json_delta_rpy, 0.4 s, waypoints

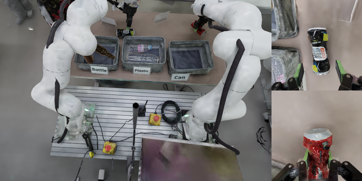R 640 -417 55, 1 1 -100, 59 -80 0, 41. L 598 96 96, -17 20 -96, 98 7 -16, 71. Camera -202 4 1004, 33 1 -94, 6 -100 1

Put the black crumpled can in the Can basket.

{"right": {"position": {"x": -0.3, "y": -1.1, "z": 63.0}, "rotation": {"roll": -0.4, "pitch": 0.2, "yaw": -0.1}, "grip": 0.02}, "left": {"position": {"x": -1.1, "y": 0.1, "z": 4.0}, "rotation": {"roll": -0.2, "pitch": -0.1, "yaw": -0.1}}}
